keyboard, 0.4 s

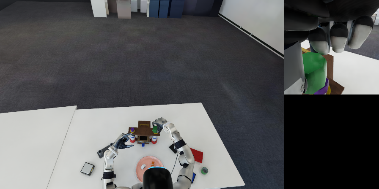R 121 920 540, -10 99 -8, 48 -2 -88, 39, tips -14 -72 126, -15 -124 125, -1 -82 78, 13 -84 73, 29 -89 66. L -35 866 424, 100 -6 -7, 4 -46 89, 46, tips 18 60 136, 17 120 134, 20 80 82, 32 83 74, 44 86 63. Camera 1125, 2 73 68, 100 -3 0

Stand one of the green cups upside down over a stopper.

R> f5 w1 x39 L> z5
